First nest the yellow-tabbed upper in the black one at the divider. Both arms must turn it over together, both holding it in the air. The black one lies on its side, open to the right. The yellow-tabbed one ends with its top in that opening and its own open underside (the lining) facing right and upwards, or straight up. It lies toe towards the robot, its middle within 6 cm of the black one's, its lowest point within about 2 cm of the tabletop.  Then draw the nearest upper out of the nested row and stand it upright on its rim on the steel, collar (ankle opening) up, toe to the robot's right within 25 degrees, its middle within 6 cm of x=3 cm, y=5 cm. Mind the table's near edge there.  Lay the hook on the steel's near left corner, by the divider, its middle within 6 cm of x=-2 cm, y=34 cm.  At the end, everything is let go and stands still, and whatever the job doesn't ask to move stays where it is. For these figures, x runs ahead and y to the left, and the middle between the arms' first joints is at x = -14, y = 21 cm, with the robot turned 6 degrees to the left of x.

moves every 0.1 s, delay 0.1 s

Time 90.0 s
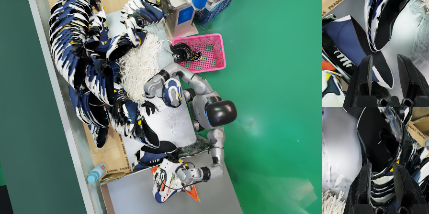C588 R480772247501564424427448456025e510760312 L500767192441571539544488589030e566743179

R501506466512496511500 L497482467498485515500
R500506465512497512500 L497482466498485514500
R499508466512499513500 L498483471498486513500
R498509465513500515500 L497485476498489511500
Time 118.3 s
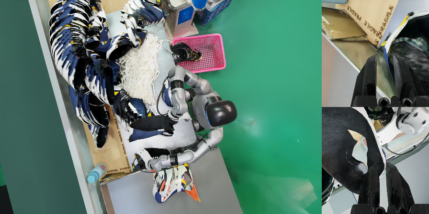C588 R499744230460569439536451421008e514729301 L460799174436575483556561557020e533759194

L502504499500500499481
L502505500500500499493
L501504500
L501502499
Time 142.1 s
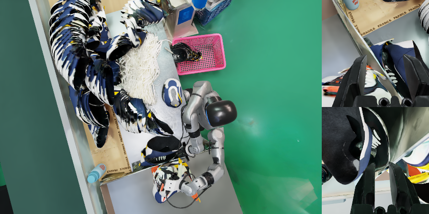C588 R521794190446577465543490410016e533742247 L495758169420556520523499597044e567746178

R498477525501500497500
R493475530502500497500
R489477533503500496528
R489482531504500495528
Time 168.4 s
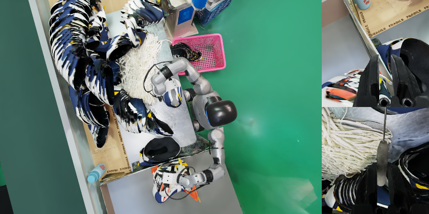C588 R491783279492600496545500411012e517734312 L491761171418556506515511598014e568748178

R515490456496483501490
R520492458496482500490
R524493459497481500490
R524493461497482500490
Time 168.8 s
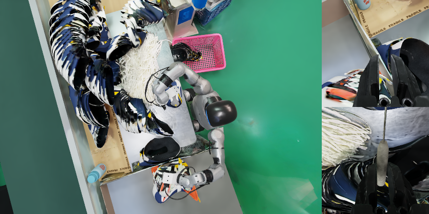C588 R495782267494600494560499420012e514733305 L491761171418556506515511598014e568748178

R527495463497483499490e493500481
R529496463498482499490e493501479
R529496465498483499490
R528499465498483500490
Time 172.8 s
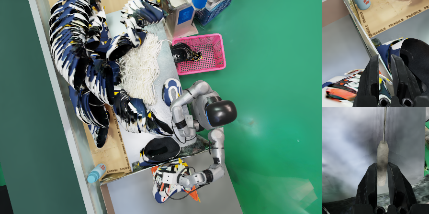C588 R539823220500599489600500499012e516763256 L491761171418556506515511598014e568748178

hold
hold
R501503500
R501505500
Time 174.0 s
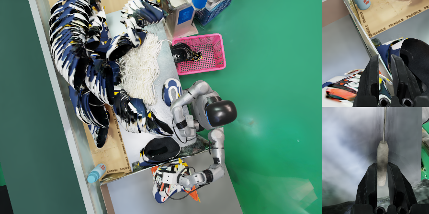C588 R540825220502599489600499501012e517764256 L491761171418556506515511598014e568748178

hold
R500500501
hold
hold
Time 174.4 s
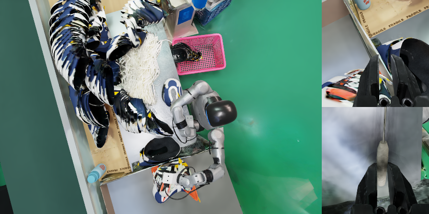C588 R540825220502599489600498501012e517764256 L491761171418556506515511598014e568748178

hold
hold
R499500500500500500520
R500500500500500500520
R500500500500500500516
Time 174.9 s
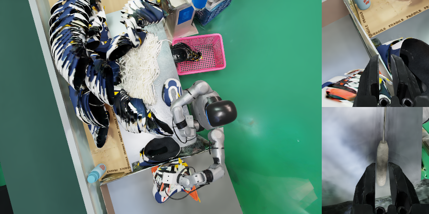C588 R540825220501599489600499501022e517764256 L491761171418556506515511598014e568748178

hold
hold
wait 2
R500490500
R499480501
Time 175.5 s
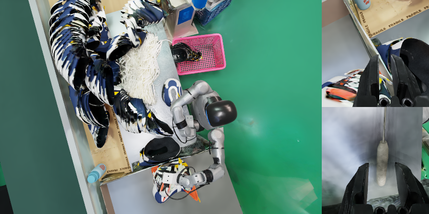C588 R540825220501599489600499501032e517764256 L491761171418556506515511598014e568748178

R500470501
R500468501
R500464501
R499462502
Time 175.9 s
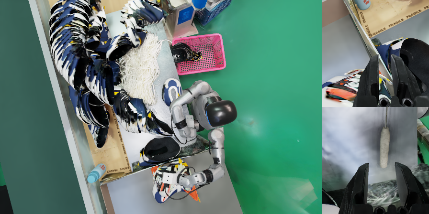C588 R539815220500599489600500500032e516757257 L491761171418556506515511598014e568748178

R501475502
R503489501
R502498500
hold
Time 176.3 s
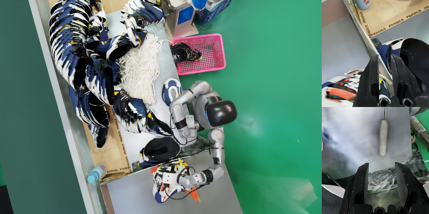C588 R538808220501599489600499500032e515752257 L491761171418556506515511598014e568748178

hold
hold
hold
hold
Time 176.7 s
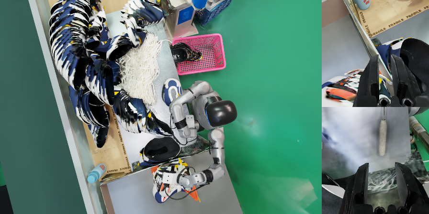C588 R539808220502599489600498501032e515751257 L491761171418556506515511598014e568748178

hold
hold
hold
hold
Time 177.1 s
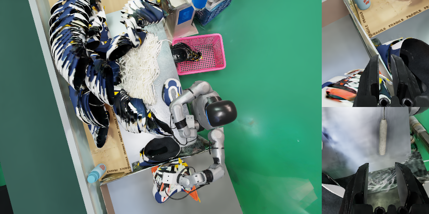C588 R539807220501599489600499501032e515751257 L491761171418556506515511598014e568748178

hold
hold
hold
hold
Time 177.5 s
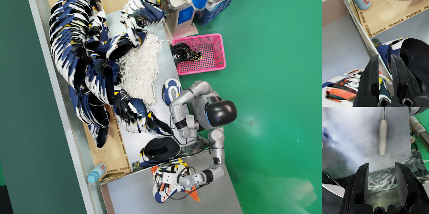C588 R539807220501599489600499501032e515751257 L491761171418556506515511598014e568748178

done
